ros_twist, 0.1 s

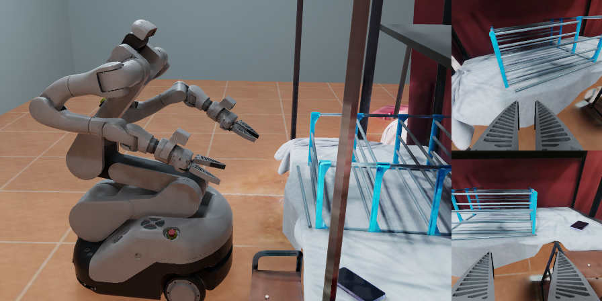R 334 -248 159, 93 2 -37, 1 -100 -2, 118. L 410 232 140, 85 -20 -48, -28 -95 -10, 31. Base. Camera 585 -1797 819, -14 93 -34, 99 15 0

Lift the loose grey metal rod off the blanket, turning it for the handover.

right_twist: {linear: {x: 0.000, y: 0.000, z: 0.000}, angular: {x: 0.00, y: 0.00, z: 0.00}}
right_gripper: {position: 0.118}
left_twist: {linear: {x: 0.103, y: -0.081, z: -0.043}, angular: {x: 0.20, y: 0.15, z: -0.39}}
left_gripper: {position: 0.032}
cmd_vel: {linear: {x: 0.000, y: 0.000}, angular: {z: 0.00}}
